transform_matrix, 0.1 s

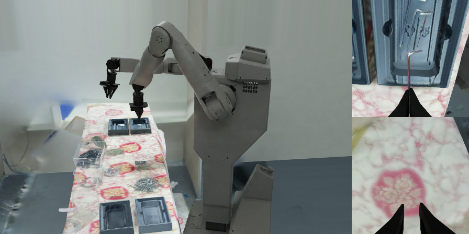R 752 -253 127, 12 19 -97, 98 -15 9, 18. L 474 -7 85, 1 -5 -100, -91 -41 1, 1. Base. Head 22 56. Camera -176 2013 866, 20 -92 -34, -98 -21 0
right matrix: 0.133 0.984 0.115 0.752 0.970 -0.153 0.190 -0.253 0.205 0.086 -0.975 0.127; gripper: 0.018
left matrix: 0.412 -0.911 0.010 0.474 -0.910 -0.412 -0.045 -0.007 0.045 0.009 -0.999 0.085; gripper: 0.001
base: 0.000 0.000 0.000
head: 0.380 0.982

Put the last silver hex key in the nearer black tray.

right matrix: 0.134 0.985 0.113 0.752 0.970 -0.153 0.190 -0.253 0.204 0.084 -0.975 0.128
left matrix: 0.382 -0.924 0.018 0.480 -0.923 -0.382 -0.053 -0.032 0.056 0.004 -0.998 0.083; gripper: 0.000
head: 0.380 0.984
